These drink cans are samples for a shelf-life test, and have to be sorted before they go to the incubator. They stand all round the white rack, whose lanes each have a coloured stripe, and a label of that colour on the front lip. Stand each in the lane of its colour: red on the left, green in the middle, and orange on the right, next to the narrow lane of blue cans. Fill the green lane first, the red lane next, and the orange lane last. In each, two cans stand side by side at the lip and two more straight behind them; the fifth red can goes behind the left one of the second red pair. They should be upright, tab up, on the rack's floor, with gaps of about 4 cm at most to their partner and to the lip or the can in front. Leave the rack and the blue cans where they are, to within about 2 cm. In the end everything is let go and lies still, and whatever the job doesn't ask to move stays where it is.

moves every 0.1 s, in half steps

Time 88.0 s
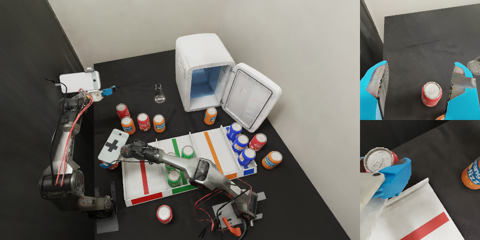C556 R409723339430568523532500595071 L407670410491557582600501510074

R503516498499500496467
R503516498498500497473
R494474499501500504473
R486430501503500510473
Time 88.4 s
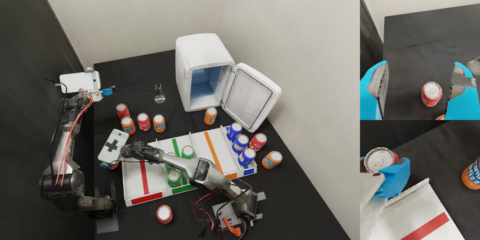C556 R409723338431568523532500595068 L407670410491557582600501510074

R503406485503498510490
R517384467503496513490
R515384468504496515490
R506392475505496516490
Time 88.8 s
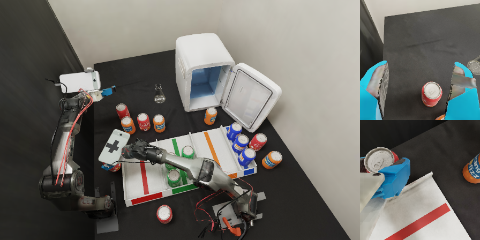C556 R413717334432570521530501595068 L407670410491557582600501510074

R499408486505498516490
R500426490504498515490
R498436491503498513490
R495434494504498515490
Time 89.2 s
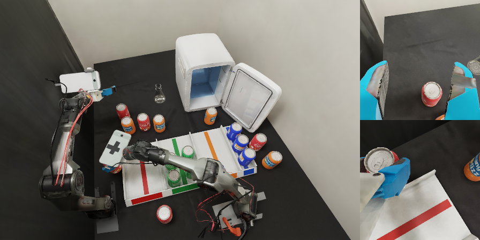C556 R416715331432571520529501596068 L407670410491557582600501510074

R492426493505500516490
R494426495505500516490
R490430500505500514490
R488434504504500515490
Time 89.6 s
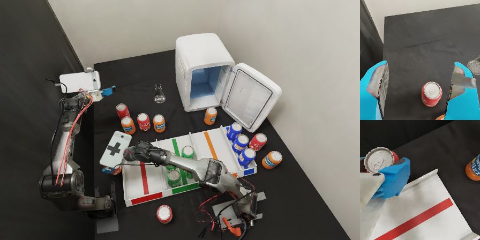C556 R417714329432571519528501596068 L407670410491557582600501510074

R485434507504500515490
R486434508504500515490
R486434508505502516490
R486440508505502514490
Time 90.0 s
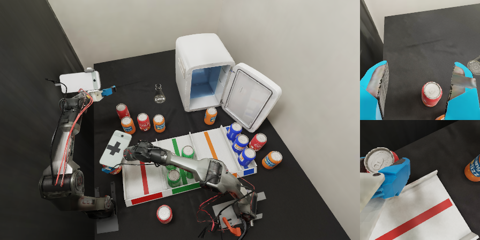C556 R416711329430569520528501596068 L407670410491557582600501510074

R486452508504500512490
R489472506503500508490
R495490504
hold
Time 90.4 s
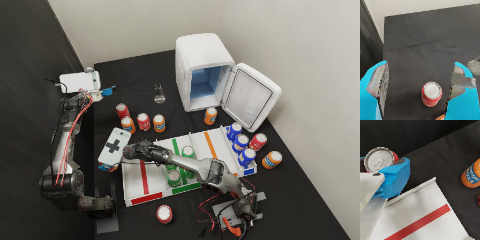C556 R415706329427566521528501596068 L407670410491557582600501510074

R501504502
R501504502
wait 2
R501504502
R500504500
R501504502
R501504502
R500504500
R516500485499498498490
R534496469
R547494459499494498490
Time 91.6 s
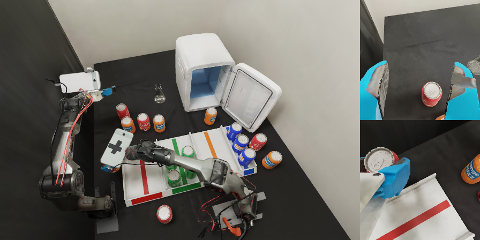C556 R419707328428567521528501596068 L407670410491557582600501510074

R547490453499494498490
R546490452500492500490
R542492447499492498490
R544500446499492498490
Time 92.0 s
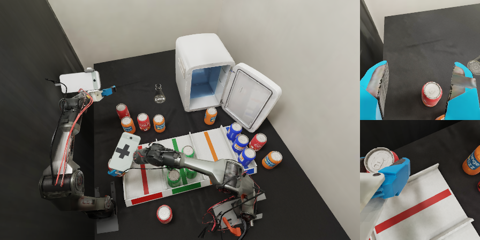C556 R428705323429568519525500597068 L407670410491557582600501510074

R545506447497494500490
R546512449497494500490
R545516450497494500490
R542518450497494500490
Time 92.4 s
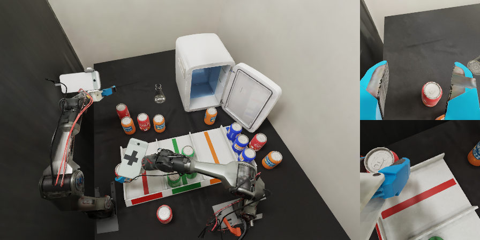C556 R436707316429568517523500597068 L407670410491557582600501510074

R542522450497494500490
R540528454499494498490
R537536456499494498490
R529544462
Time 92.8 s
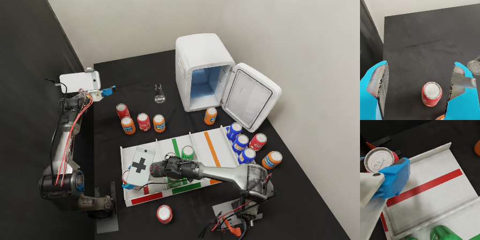C556 R444712310429569515520500598068 L407670410491557582600501510074

R524550469498496497490
R511548479
R503546485
R503544488498498497490
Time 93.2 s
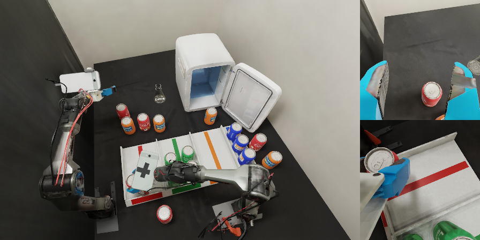C556 R447718308429569514519500598068 L407670410491557582600501510074

R506548485497498492490
R517552482496498488514
R525558480493498485512
R534550479495496484509
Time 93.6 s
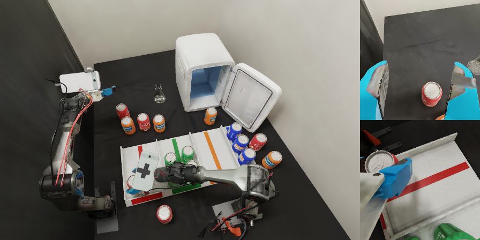C556 R446718308428568514519500598079 L407670410491557582600501510074

R549552475494496479500
R565542473496496478500
R575536472496496475500
R581512490493500478500
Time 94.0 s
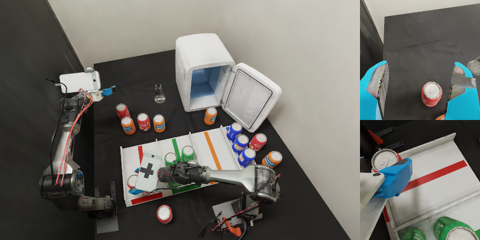C556 R451714307428568514519500598079 L407670410491557582600501510074

R585494508491502479500
R573502535490506480509
R554512554491508482509
R538530536491504482505
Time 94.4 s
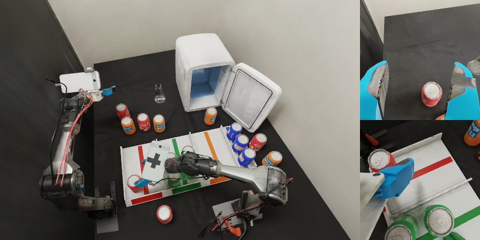C556 R457706315430569517524500597088 L407670410491557582600501510074

R532544538491504482500
R528554546490504480500
R525558536490502480500
R523562540490502480500
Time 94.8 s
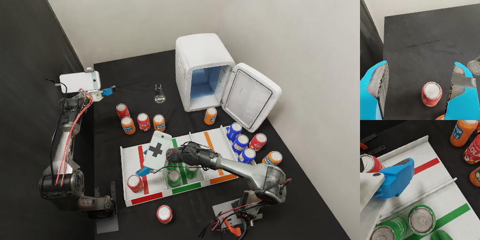C556 R458703325430569520528500596088 L407670410491557582600501510074

R523562546488502481500
R522562531488502481500
R521562537487502483500
R519562544487502483500
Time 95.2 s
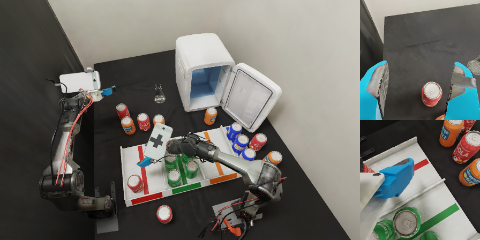C556 R459703336431569523531500595088 L407670410491557582600501510074

R519562531487500483500
R517562535488500484500
R516562541486500485500
R518564529486500485500
